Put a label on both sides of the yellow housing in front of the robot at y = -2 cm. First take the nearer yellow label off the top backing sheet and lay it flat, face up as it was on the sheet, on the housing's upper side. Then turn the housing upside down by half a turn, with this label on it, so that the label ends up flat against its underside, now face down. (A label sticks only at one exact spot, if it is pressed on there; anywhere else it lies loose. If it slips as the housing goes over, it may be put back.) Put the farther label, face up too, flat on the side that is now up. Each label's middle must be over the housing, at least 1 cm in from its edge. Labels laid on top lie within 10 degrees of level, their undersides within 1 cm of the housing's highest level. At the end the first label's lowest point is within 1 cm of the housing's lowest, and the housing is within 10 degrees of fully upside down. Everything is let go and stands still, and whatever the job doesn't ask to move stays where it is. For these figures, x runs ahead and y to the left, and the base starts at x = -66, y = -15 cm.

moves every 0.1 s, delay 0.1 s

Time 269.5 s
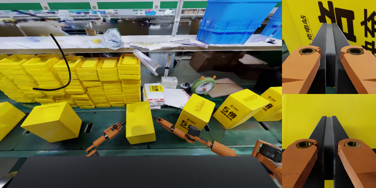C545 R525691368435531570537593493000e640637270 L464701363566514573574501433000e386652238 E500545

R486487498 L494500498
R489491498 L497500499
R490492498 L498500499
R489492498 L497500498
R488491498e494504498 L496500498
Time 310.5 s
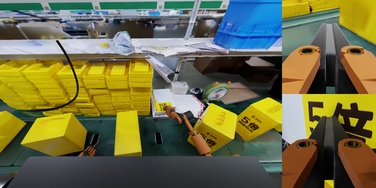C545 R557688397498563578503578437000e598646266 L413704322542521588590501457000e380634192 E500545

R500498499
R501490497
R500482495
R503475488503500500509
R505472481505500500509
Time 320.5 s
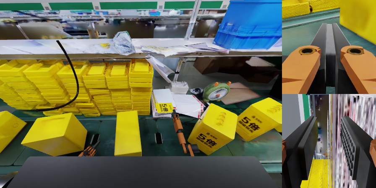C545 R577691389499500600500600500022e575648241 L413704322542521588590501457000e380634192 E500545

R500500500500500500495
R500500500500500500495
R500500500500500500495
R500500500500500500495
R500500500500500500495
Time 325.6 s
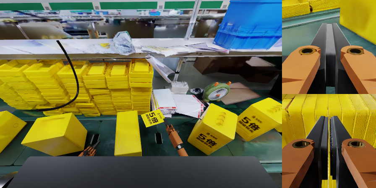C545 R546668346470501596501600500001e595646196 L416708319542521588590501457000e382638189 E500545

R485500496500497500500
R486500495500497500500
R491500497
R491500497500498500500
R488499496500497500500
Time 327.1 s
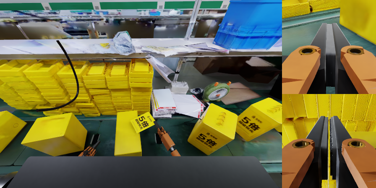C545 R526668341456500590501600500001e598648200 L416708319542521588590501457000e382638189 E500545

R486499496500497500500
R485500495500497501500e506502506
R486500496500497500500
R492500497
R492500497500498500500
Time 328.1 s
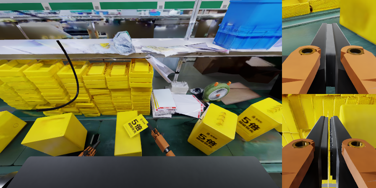C545 R514669337448501585501600500001e601649204 L416708319542521588590501457000e382638189 E500545

R491500498
R493502498
R492504498500499500500
R492504498
R493504498
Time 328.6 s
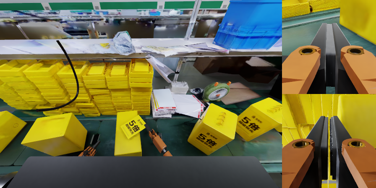C545 R509670336446501584501600500001e598650205 L416708319542521588590501457000e382638189 E500545

R493502499
R494502499
R495503499500499501500
R496502499
R497502499
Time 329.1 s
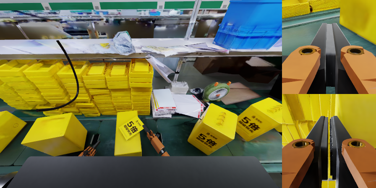C545 R506672335445501583501600500001e595650205 L416708319542521588590501457000e382638189 E500545

R497502500
R497503499
R498503499
R498503500
R499502500
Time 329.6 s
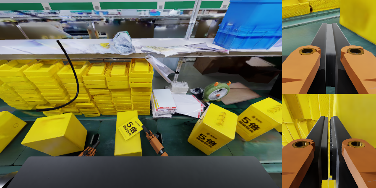C545 R504674335445500583500600500001e594650205 L416708319542521588590501457000e382638189 E500545

R499501500
R499502500
R499502500
R498502500
R498502500
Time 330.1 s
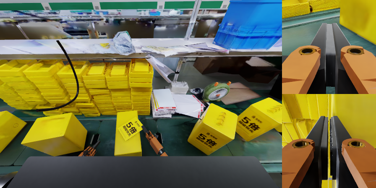C545 R504674335445500583500600500001e593650205 L416708319542521588590501457000e382638189 E500545

R499502500
R499501499
R499501499
R498502500
R499502500
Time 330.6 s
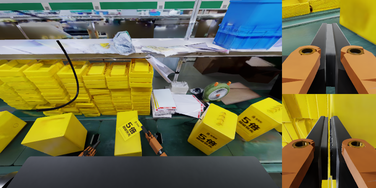C545 R503675335445500583500600500001e592650205 L416708319542521588590501457000e382638189 E500545

hold
hold
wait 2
R501500499500500500522 L500500499500500500540
R503500497500500499522 L500500499500500500540
R507500494500500500520 L500500500500500500540
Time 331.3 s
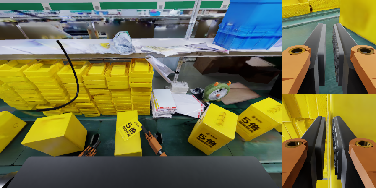C545 R503675335445500583500600500013e592650205 L416708319542521588590501457016e382638189 E500545

R510500492500500500508 L500500500500500499540
R510500492 L500500500500500500533
R511500492500500500505 L500500500500500500522
R512500492 L500500500500500500508
R512500492
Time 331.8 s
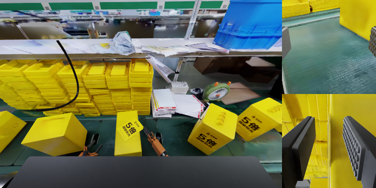C545 R509675331445500583501600501029e596648201 L416708319542521588590501457071e381637189 E500545

R512500491
R510500492
R511498494500500500515
R512497495500500500515
R513497495500500500511
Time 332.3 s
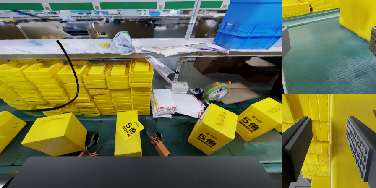C545 R514675327445500583501600501037e600647198 L416708319542521588590501457071e381637189 E500545

R513496494
R513496494
R511497495
R510496497500500500530
R509496498500500500530
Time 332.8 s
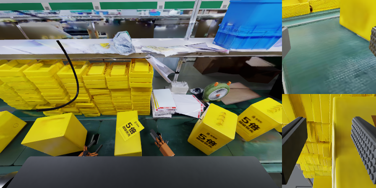C545 R520673325445500583501600501047e606645195 L416708319542521588590501457071e381637189 E500545

R508496498500500500521
R508496498500500500505e512498500
R507497498e512498500
R506497498
R505497498
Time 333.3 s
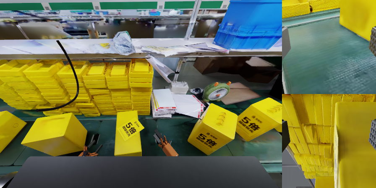C545 R525671324445500583501600501072e611644194 L416708319542521588590501457071e381637189 E500545

R504498498
R504498499
R504497499
R504498499
R503498499
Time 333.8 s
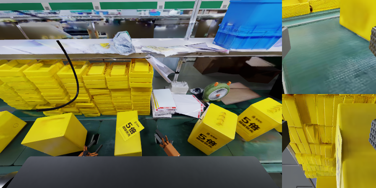C545 R526669323445500583501600501072e614643194 L416708319542521588590501457071e381637189 E500545

R503498499
R503499499
R502499499
R502499499
R502499500
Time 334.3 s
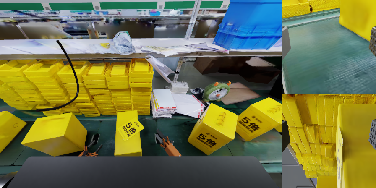C545 R528669323444500583501600501072e615643193 L416708319542521588590501457071e381637189 E500545

R502498500
R502498499
R502499499
R503499499
R503499499
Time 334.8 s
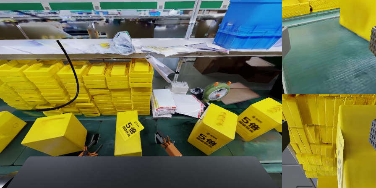C545 R529668323445500583501600501072e616642193 L416708319542521588590501457071e381637189 E500545

R502499499
R502498500
hold
hold
hold
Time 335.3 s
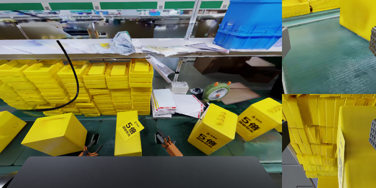C545 R529668323445500583501600501072e617642193 L416708319542521588590501457071e381637189 E500545

hold
hold
hold
hold
hold
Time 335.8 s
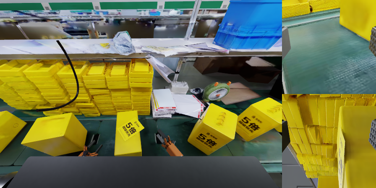C545 R529668323445500583501600501072e617642193 L416708319542521588590501457071e381637189 E500545

hold
hold
hold
hold
hold
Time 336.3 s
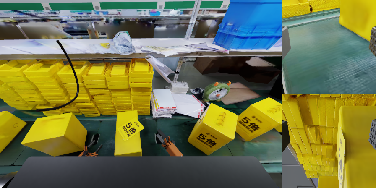C545 R529668323445500583501600501072e617642193 L416708319542521588590501457071e381637189 E500545

done
